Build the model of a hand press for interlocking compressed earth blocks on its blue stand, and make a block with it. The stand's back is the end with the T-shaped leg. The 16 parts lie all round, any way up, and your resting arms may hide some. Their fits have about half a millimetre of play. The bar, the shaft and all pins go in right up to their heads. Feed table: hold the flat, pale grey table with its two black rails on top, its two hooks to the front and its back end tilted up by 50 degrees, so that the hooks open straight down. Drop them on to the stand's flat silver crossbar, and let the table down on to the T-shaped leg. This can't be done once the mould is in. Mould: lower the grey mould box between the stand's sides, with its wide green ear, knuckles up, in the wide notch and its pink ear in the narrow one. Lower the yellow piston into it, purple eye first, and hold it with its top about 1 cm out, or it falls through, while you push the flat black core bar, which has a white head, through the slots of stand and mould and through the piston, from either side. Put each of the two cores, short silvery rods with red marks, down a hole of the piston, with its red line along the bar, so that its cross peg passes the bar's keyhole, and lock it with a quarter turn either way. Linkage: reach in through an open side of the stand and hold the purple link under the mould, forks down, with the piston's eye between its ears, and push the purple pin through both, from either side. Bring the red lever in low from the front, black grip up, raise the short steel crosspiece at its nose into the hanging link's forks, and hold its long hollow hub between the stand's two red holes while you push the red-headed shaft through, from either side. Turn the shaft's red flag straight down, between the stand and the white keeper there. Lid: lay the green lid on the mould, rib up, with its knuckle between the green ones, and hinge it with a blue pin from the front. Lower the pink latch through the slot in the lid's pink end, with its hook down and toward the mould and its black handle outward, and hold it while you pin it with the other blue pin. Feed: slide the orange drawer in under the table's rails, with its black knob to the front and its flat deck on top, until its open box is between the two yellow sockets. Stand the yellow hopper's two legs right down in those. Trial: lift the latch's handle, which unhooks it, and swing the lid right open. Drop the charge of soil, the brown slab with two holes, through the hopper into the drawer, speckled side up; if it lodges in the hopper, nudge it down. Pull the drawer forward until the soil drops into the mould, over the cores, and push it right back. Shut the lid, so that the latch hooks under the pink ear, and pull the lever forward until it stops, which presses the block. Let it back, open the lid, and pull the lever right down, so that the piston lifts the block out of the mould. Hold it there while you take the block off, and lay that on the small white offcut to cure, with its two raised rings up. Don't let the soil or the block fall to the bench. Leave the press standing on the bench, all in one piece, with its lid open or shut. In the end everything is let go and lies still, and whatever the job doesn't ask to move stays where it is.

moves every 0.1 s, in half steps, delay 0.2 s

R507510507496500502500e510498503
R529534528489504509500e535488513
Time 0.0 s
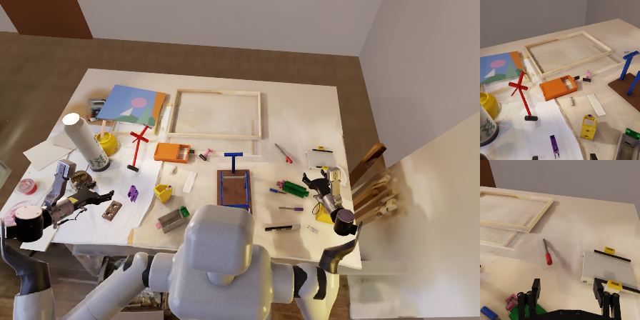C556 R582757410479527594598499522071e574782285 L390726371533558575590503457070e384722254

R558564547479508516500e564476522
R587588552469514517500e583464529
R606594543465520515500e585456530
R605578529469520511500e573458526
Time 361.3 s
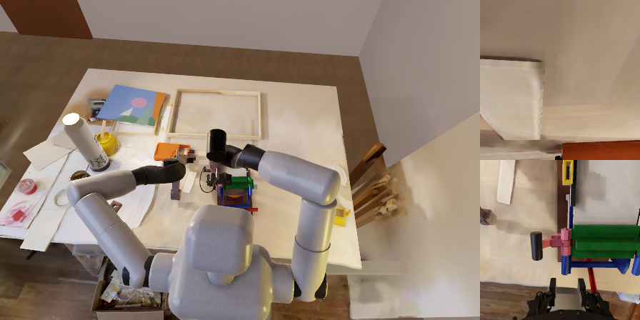C556 R487738380500600505600500503028e550653332 L445786449506570571400500508010e389704353

L498502500500500500495
L498502500498500500495
L498498500
L498494500
L498480500
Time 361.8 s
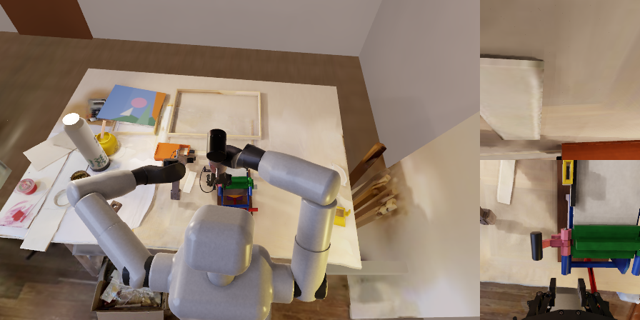C556 R487738380500600505600500503028e550653332 L445786449506570571400500509006e389704353

L498464500
L500438502
L502422504
L503404506
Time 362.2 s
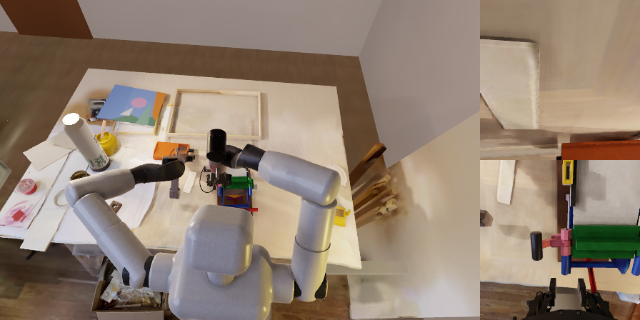C556 R487738380500600505600500503028e550653332 L444784448506571570400499509006e389703353

L502396504
L502400504
L502410504
L502436502
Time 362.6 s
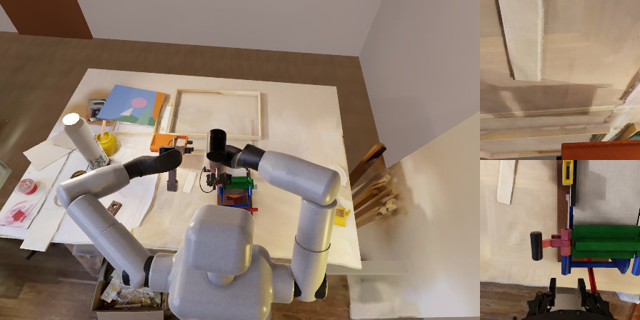C556 R487738380500600505600500503028e550653332 L444766448505572569400499508006e387697349

L500454504
L498478502
L498488502
L498494502
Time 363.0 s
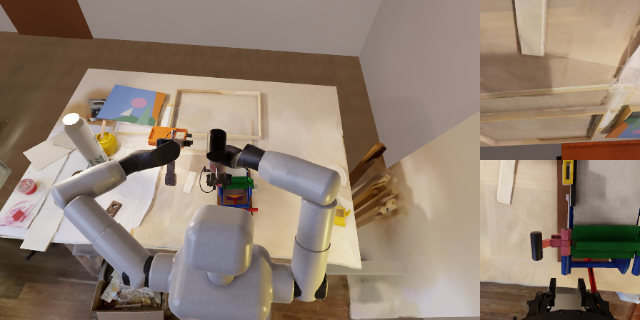C556 R487738380500600505600500503028e550653332 L445755448506571570400500509006e386693347

L498494502
L498494502
L500496500
L500496500
L500496500
L500496500
L500496500
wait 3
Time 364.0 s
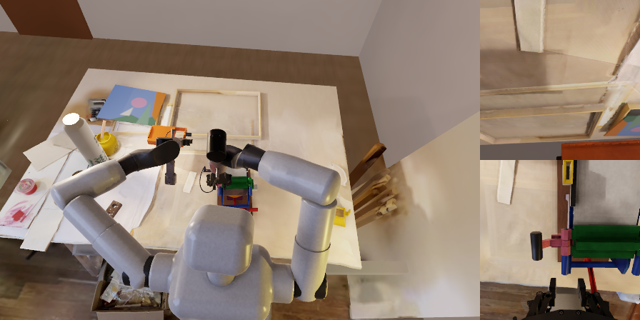C556 R487738380500600505600500503028e551653332 L445755449506571570400500509006e386693347

R501492506501500506500e510500499
R507468528500506520500e540502500
R521438556499512536500e579508503
R541412581501518552500e608518500
R567400594502522562500e628528494
R593400598502526564500e635542488
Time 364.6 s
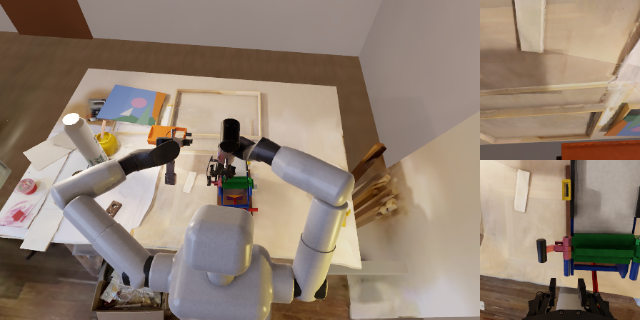C556 R489729387482598506598518499028e561654332 L445754449506571570400500509006e386693347

R613410590502526562500e627552482
R615428574503524554500e610554478
R603450555504520542500e584546476
R567474532502512526500e551532485
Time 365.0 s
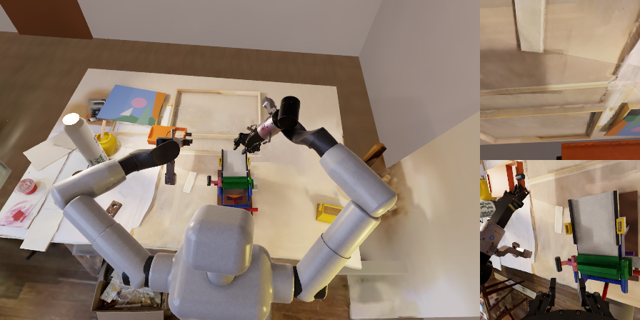C556 R507709405444582514581557486028e585661329 L445754449506571570400500509006e386693347

R529494513499506512500e520514494
R504502504
hold
hold
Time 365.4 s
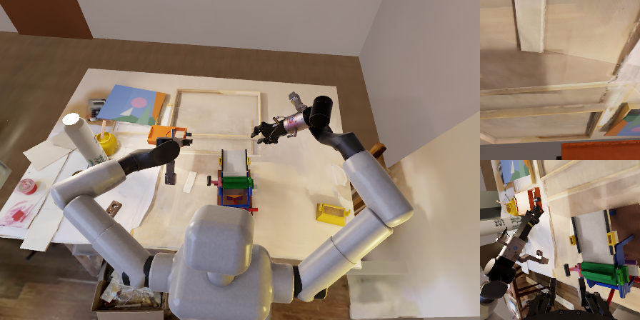C556 R519704411433572520569570481028e595667326 L445754449506571570400500509006e386693347

hold
L502498502e500500500
L507496509504502498495e502500502
L518492516506508497495e505498506
L524490524508510497495e509498509
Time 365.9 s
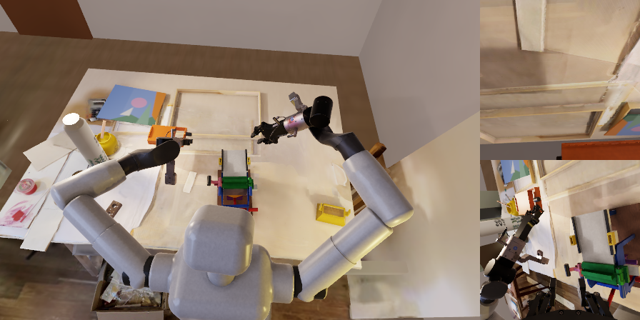C556 R519704411433571520569570481028e595667326 L445754449506570571400500509006e386693347

L533486531508514495495e513498513
L541484536509518493495e515496515
L546478538511520493495e518496516
L552476537514524495495e520496516
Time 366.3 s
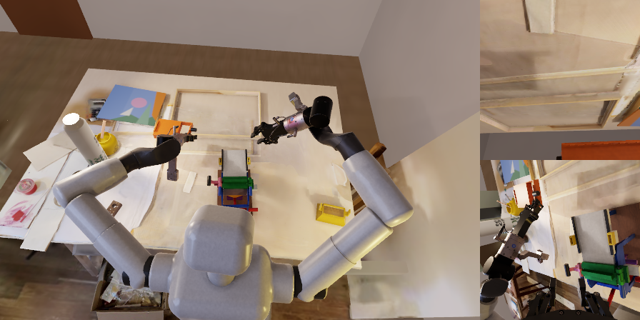C556 R519704411433571519569570480028e595667327 L451750454515566574402503518006e388692348

L557476535514528495495e522496518
L563476530512530495495e524496520
L565476526512532497495e526498522
L568476520512536499495e526498522
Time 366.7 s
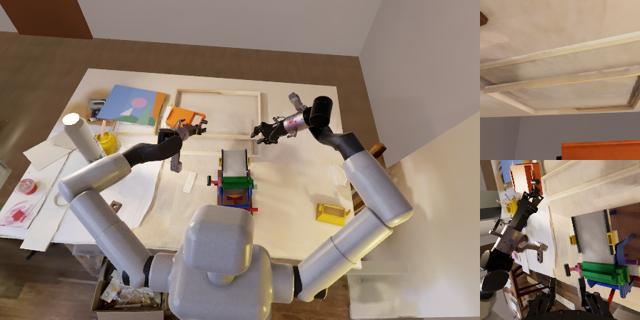C556 R519704411433571519569570480028e595667327 L463744461533557575407506537006e391692351

L569478512512538499495e528498522
L569480504510540501495e530498521
L564490496508540503495e530498521
L559496489505540506495e532498521
